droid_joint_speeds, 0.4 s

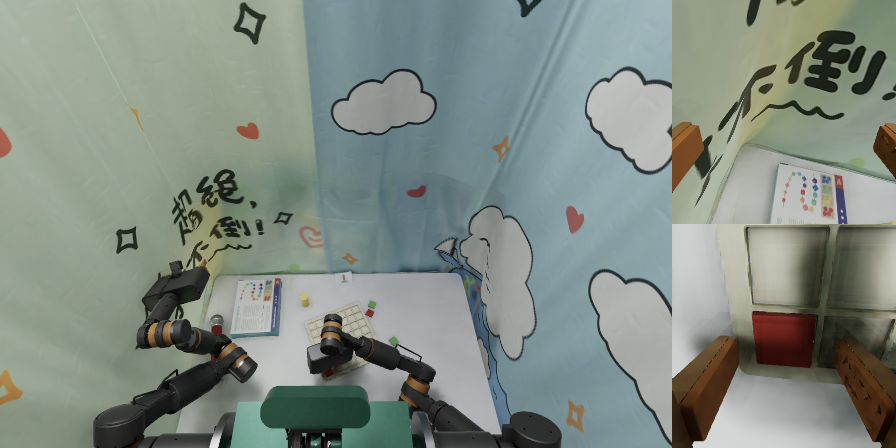R joints 137 -116 29 80 46 -117 -118, 276 7 22, -16 7 -98, 37 -92 -13, 40. L joints -129 -110 123 -152 44 130 -8, 468 399 351, 91 5 -41, 16 -96 22, 72. Camera -71 -40 1174, 64 2 -76, 0 -100 -2

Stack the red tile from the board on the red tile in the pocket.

[0.04, -0.03, 0.05, 0.03, 0.02, -0.07, 0.03, 0.45, 0.00, 0.00, 0.00, 0.00, 0.00, 0.00, 0.00, 0.00]
